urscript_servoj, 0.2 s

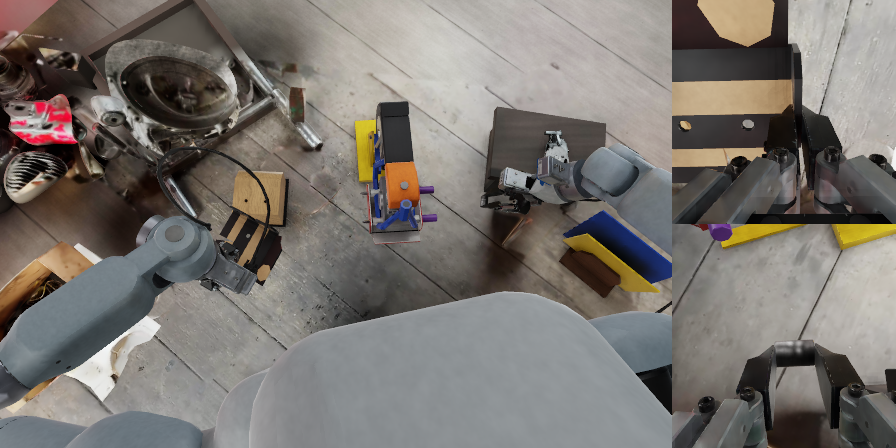R joints -61 16 -9 85 24 -2 -44, 334 -376 160, 19 46 -87, 92 -40 -1, 25. L joints 22 -25 46 -121 28 17 71, 282 211 235, 2 -5 -100, -76 65 -5, 4. Camera 102 32 1203, 24 -5 -97, -22 -98 0
servoj([-1.0651, 0.2867, -0.1534, 1.4866, 0.4144, -0.0380, -0.7679]) # right
rq_move(193) # right
servoj([0.3793, -0.4322, 0.7978, -2.1163, 0.4817, 0.3019, 1.2400]) # left
rq_move(245) # left

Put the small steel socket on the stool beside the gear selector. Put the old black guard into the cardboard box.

servoj([-1.0040, 0.3073, -0.1403, 1.4110, 0.3999, -0.0233, -0.8341]) # right
rq_move(255) # right
servoj([0.3750, -0.3670, 0.7721, -2.1380, 0.4270, 0.3329, 1.2241]) # left
rq_move(255) # left
